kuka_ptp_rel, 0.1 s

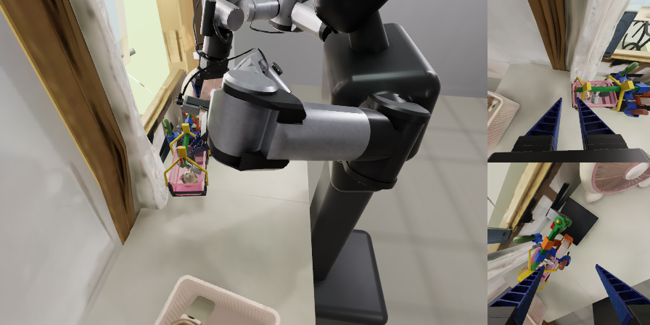R joints -76 -72 51 -101 -88 84 3, 437 -223 272, 25 6 -97, -68 -70 -22, 103. L joints -107 52 -85 -128 58 91 -28, 422 83 299, 70 11 -71, 18 -98 2, 32. Camera 215 637 828, 8 -70 -71, -99 -12 1

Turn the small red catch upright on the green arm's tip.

R: GRIP(103.4)
L: PTP_REL {A1 -1.12, A2 0.37, A3 1.19, A4 -0.50, A5 1.84, A6 0.82, A7 0.10}
L: GRIP(70.9)
